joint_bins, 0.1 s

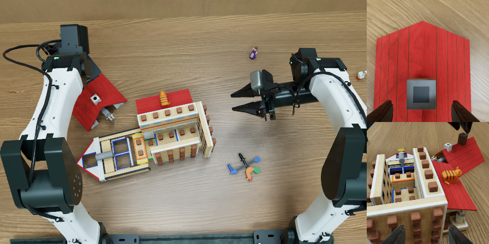R joints -2 108 80 -70 -72 -100, 336 -106 201, 0 95 -31, 100 1 1, 33. L joints 3 110 87 -42 -18 -35, 456 320 130, 39 32 -86, 65 -76 1, 43. Camera 34 36 906, 34 -1 -94, -3 -100 0

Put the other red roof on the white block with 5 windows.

128 128 128 128 128 128 93 128 130 128 130 128 128 122
